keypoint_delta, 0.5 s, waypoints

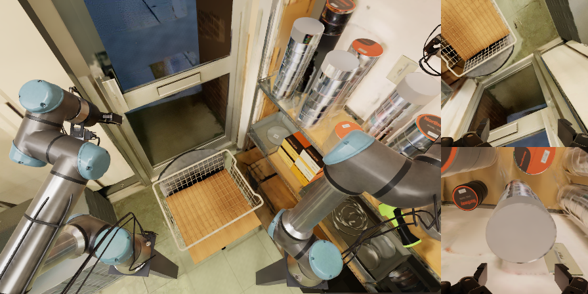R 760 502 647, 34 91 23, -56 0 83, 87. L -387 652 512, 1 88 47, -100 0 3, 88. Camera 966, 2 84 54, 100 -2 0

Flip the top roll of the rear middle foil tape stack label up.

R524511517492505493495504496
